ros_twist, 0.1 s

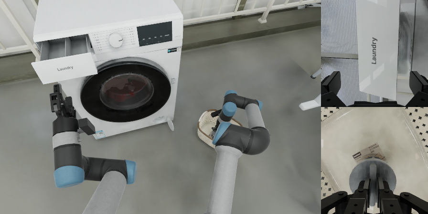R 629 -539 94, 0 0 -100, 10 -100 0, 8. L 639 232 782, 98 -2 20, 21 0 -98, 85. Camera 155 31 1273, 55 -17 -82, -29 -96 0

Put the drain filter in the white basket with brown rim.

right_twist: {linear: {x: 0.000, y: 0.000, z: 0.000}, angular: {x: 0.00, y: 0.00, z: 0.00}}
right_gripper: {position: 0.038}
left_twist: {linear: {x: 0.000, y: 0.000, z: 0.000}, angular: {x: 0.00, y: 0.00, z: 0.00}}
left_gripper: {position: 0.085}
